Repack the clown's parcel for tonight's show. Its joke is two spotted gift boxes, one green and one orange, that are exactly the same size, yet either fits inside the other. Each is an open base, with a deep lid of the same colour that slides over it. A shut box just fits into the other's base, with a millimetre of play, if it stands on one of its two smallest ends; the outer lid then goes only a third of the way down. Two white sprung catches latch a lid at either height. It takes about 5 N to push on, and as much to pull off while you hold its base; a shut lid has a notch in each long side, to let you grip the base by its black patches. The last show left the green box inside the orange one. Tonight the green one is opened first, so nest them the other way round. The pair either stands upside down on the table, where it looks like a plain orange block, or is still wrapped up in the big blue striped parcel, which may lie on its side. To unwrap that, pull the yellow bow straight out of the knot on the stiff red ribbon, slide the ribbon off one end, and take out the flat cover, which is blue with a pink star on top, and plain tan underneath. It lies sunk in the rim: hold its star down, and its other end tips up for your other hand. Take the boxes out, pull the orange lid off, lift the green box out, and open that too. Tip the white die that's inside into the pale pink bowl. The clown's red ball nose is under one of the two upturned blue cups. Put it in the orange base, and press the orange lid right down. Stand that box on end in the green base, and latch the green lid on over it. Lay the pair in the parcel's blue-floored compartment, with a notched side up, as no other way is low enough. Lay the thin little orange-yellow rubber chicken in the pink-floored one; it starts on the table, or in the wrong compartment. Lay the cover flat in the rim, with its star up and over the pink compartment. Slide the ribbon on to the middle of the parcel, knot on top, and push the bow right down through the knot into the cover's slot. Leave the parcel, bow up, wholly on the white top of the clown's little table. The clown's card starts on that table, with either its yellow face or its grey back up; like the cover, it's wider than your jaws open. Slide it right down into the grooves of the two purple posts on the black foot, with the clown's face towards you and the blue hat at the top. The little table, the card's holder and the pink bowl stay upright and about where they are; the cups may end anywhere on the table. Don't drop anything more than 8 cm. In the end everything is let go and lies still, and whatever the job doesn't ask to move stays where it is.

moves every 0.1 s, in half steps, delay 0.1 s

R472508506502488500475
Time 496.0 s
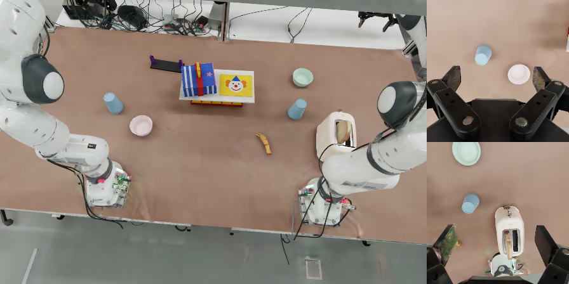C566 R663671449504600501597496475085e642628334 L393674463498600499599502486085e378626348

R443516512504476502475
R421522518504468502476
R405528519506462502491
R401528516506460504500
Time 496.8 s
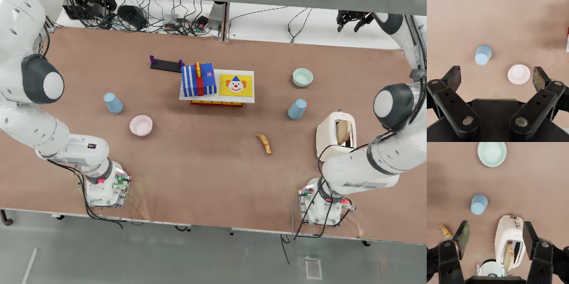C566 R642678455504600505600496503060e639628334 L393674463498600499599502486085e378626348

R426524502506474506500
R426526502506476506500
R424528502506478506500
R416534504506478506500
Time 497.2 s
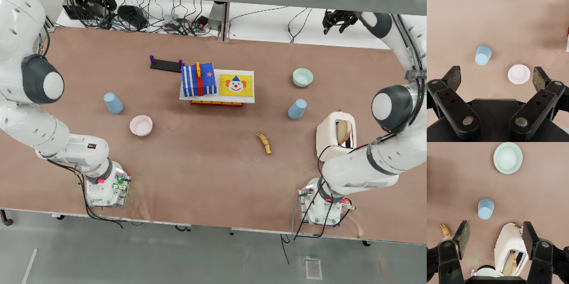C566 R631683458502600507599497516060e637628334 L393674463498600499599502486085e378626348

R428530501504482506500
R426534504504482506500
R424538508507484508500
R417544512507484508500
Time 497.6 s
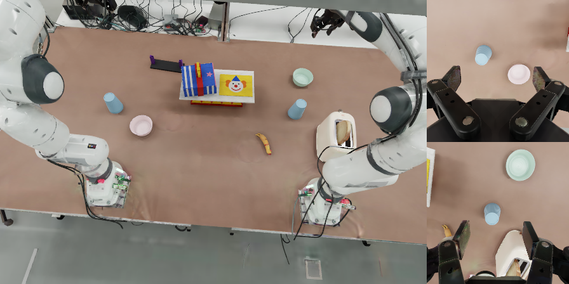C566 R620688459501600509597497524060e636628334 L393674463498600499599502486085e378626348

R429538511504486506500
R427540512504488506500
R425542516504490506500
R417548518504492506500
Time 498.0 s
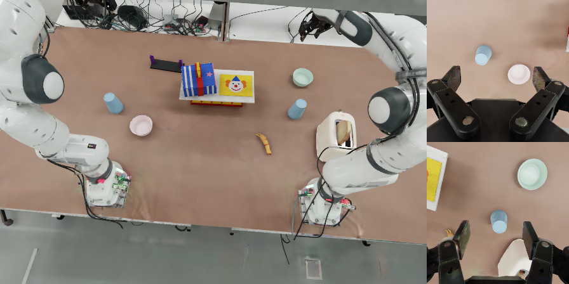C566 R610694461499599511595498531060e634628335 L393674463498600499599502486085e378626348

R431542513504494506500
R429544513504498506500
R427546516504502506500
R421550516504504506500
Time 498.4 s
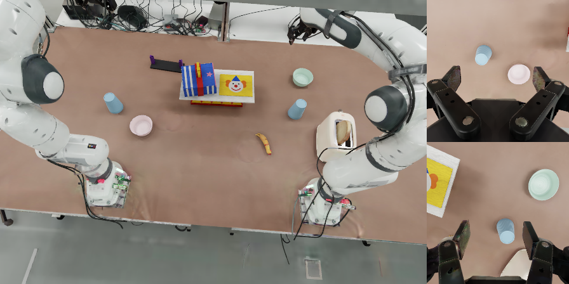C566 R600700463497599513594498535060e633629338 L393674463498600499599502486085e378626348

R433542513504504504500
R433546513504506502500
R433548515504508502500
R429552517506508502500
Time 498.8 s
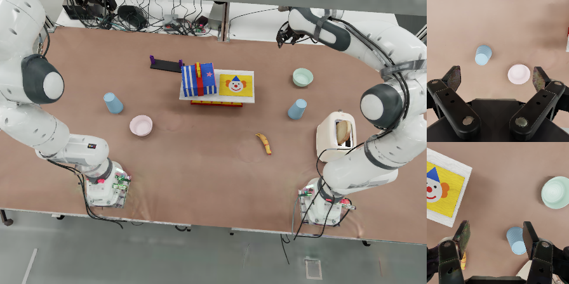C566 R589707465494599514594501534060e631630341 L393674463498600499599502486085e378626348

R441544516506506500500
R441548516506508498500
R439550519506510498500
R431554521508512499500
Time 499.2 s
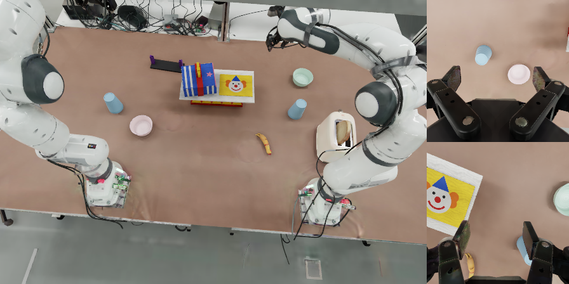C566 R580715466494599515595501532060e629632345 L393674463498600499599502486085e378626348

R443546518506510500500
R441548520506512500500
R441552520506516500500
R434556525508518499500
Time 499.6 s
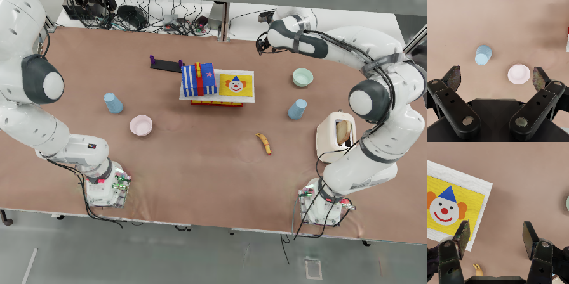C566 R571723468494598517596501528060e626635350 L393674463498600499599502486085e378626348

R442546522506516500500
R440548525506516500500
R440550529506518500500
R436556531508522499500
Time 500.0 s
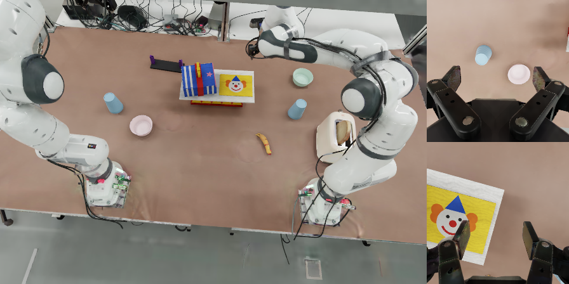C566 R562732469495598519598501520060e622638354 L393674463498600499599502486085e378626348

R446546530508518497500
R442550530508520497500
R440552533508520499500
R434558533508522499500
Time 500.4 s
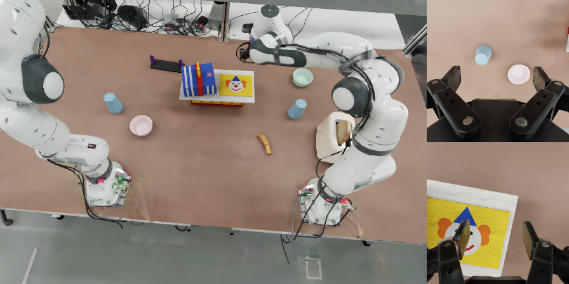C566 R554741470497598521599500512060e618643359 L393674463498600499599502486085e378626348

R446548530506518500500
R446552530506518500500
R450550532508518499500
R454548532508518499500
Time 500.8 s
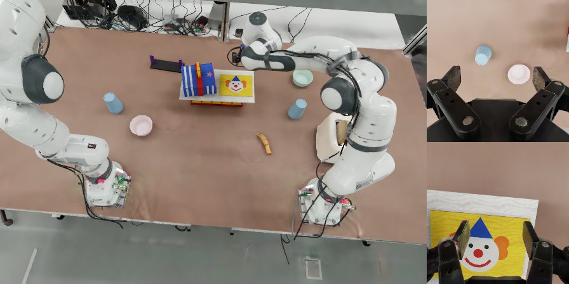C566 R546750472499598522600501503060e613649364 L393674463498600499599502486085e378626348

R458544529508514497500
R470538524508510497500
R480532524508508497500
R490526521506506500500
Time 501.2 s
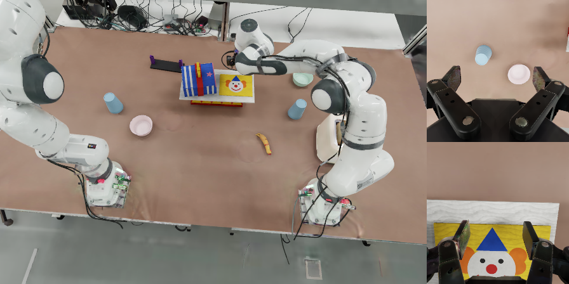C566 R541757473500597523600500497060e608654367 L393674463498600499599502486085e378626348

R493520519506504500500
R495514518506504500500
R495512516506504500500
R493512515506504500500
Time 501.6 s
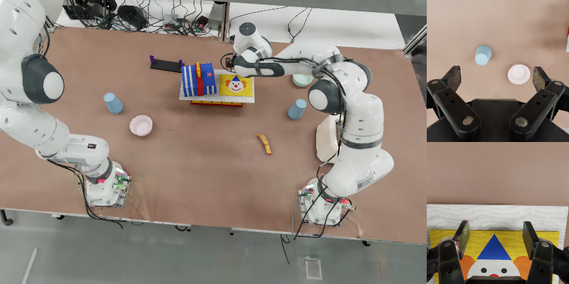C566 R540762474500597523600501496060e607656369 L393674463498600499599502486085e378626348

R493514515506504498500
R493510515506502498500
R493504515506502498500
R493500515506502500500
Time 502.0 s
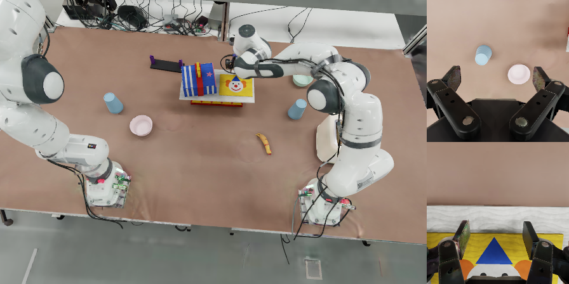C566 R540764474501597523600500496060e607657369 L393674463498600499599502486085e378626348

R495496514506502500500
R495494514506502500500
R495496512506502498500
R497496512506502498500
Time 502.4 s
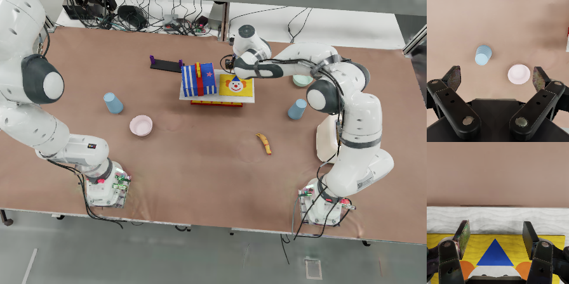C566 R540764474500597523600501496060e607657369 L393674463498600499599502486085e378626348

R497496512506502498500
R497496512506504498500
R497496512506504498500
R495496512506504500500
R495496512
R495496512
R497496510
R497496510
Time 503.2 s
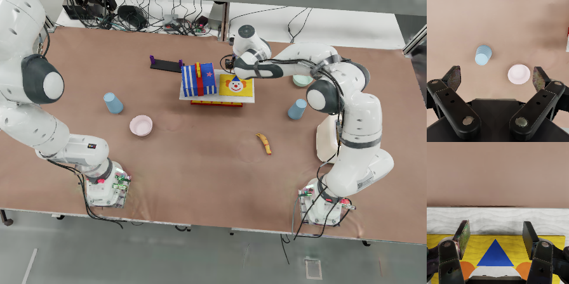C566 R540764474500597524600501496060e607657369 L393674463498600499599502486085e378626348

R497498508
R497498508
R497498508
R496498506
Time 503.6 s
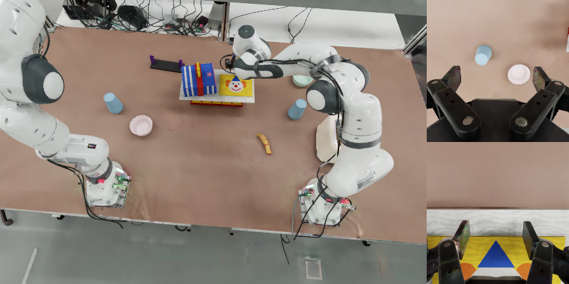C566 R540764475501597525600501495060e606657369 L393674463498600499599502486085e378626348

R498498506
R498498506
R498498506
R498498506
R498498506
R498498506
R498500504
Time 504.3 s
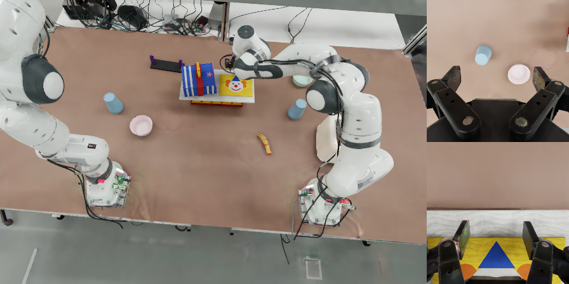C566 R540764475501597526600500495060e606658369 L393674463498600499599502486085e378626348

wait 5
R500510500
R500522500
R500526500
R502526498
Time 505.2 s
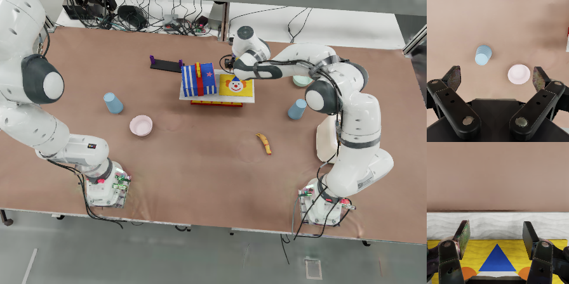C566 R540765476501597526600500495060e606658369 L393674463498600499599502486085e378626348

R502518496
R501510492
R501506482
R502506474
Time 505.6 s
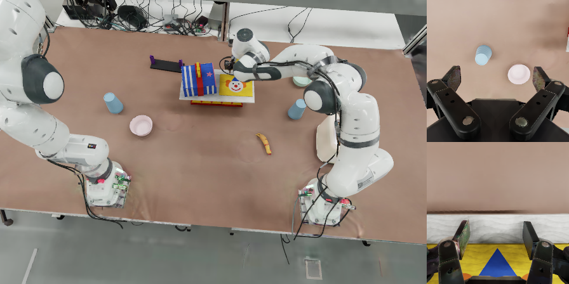C566 R539767476501596526600500495060e605659370 L393674463498600499599502486085e378626348

R501506464
R505506456
R506506445
R507506437
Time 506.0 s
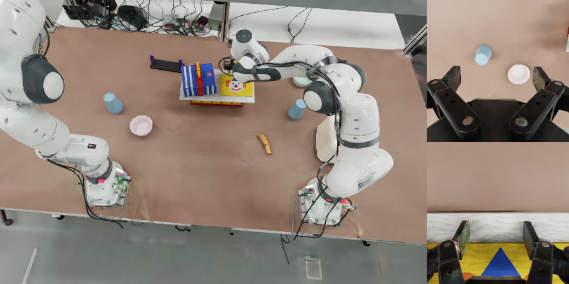C566 R538767475501596528600500495060e605659370 L393674463498600499599502486085e378626348

R509506433
R513506429494500498500
R515506429494500498500
R517506429494500498500
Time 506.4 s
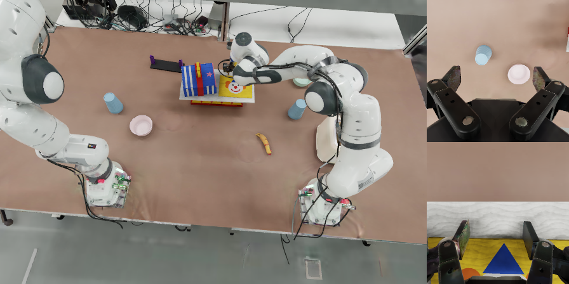C566 R537767472500596528600501495060e605657368 L393674463498600499599502486085e378626348

R516504427494500498500
R518504426494500498500
R518504426494502498500
R518504426
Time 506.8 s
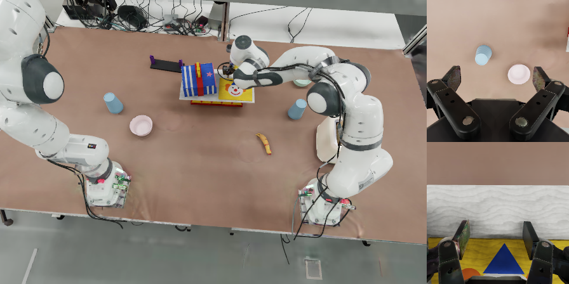C566 R537767467500596528600501496060e605654366 L393674463498600499599502486085e378626348

R519504430
R519504434
R519504438
R520504440
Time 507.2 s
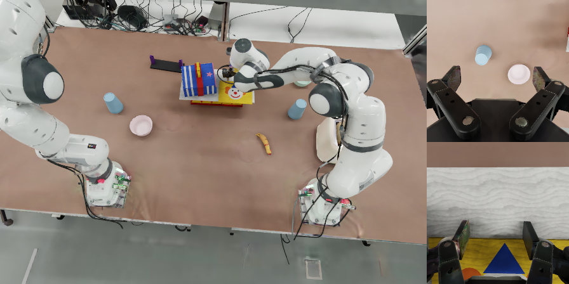C566 R536767462501596527600501495060e605652363 L393674463498600499599502486085e378626348

R520502442
R520502442
R520502446
R518502452
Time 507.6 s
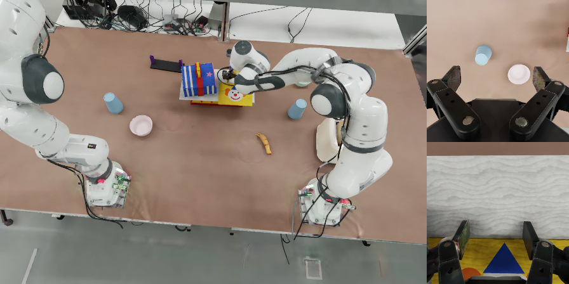C566 R536767459501596527600501495060e606651362 L393674463498600499599502486085e378626348

R519502458
R519502462
R519502464
R519502464
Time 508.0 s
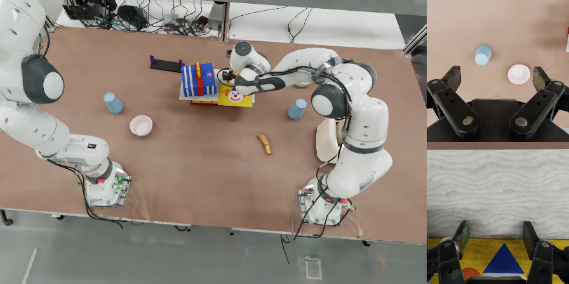C566 R537767458501596527600501495060e606650361 L393674463498600499599502486085e378626348

R518502467
R516502471
R509502481
R505502490
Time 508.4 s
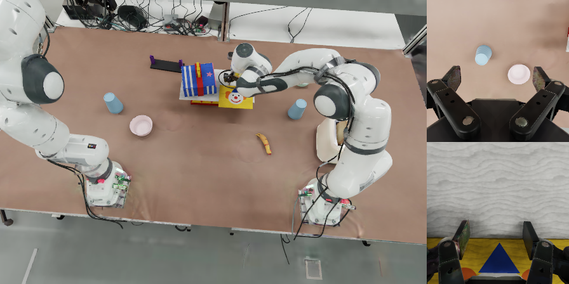C566 R538767455501597526600500495060e607648360 L393674463498600499599502486085e378626348

R502502494
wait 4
R500472502
R500444504
R499412490507500491500
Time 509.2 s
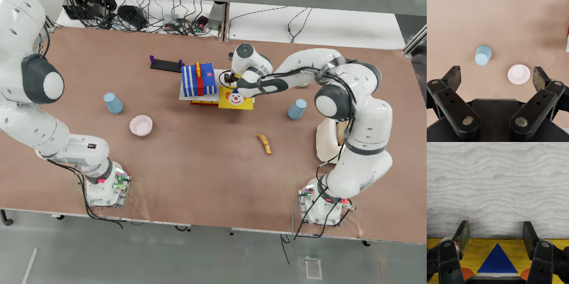C566 R539767454501596526600500494060e607647358 L393674463498600499599502486085e378626348

R498388474517500483500
R496382452528502472500
R497386436535502465500
R503404428537500461500
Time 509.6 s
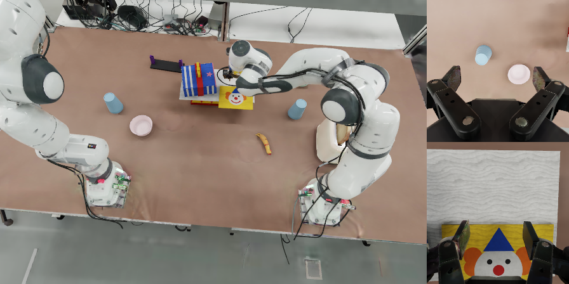C566 R537752451509593535600493494060e608642351 L393674463498600499599502486085e378626348

R505420429535498457500
R509438437533492455500
R508452447529488454500
R506468453526484452500
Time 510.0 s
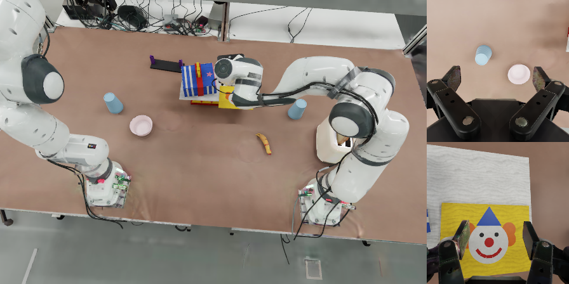C566 R536741438526582551596473494060e607637341 L393674463498600499599502486085e378626348

R505476458522482452500
R501486460520480452500
R497492460520478452500
R493500462518476452500
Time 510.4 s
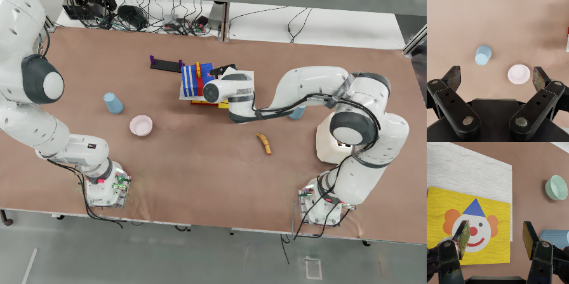C566 R537738430539568563587451499060e604637336 L393674463498600499599502486085e378626348

R489510465516474451500
R487518467516472451500
R486522469514470449500
R486526471512468449500
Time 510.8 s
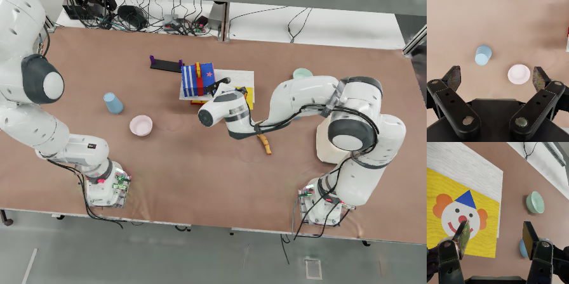C566 R537739422543552574574433504060e600638333 L393674463498600499599502486085e378626348

R486528471512468449500
R486532471514468449500
R486536471514466449500
R484544471516466451500
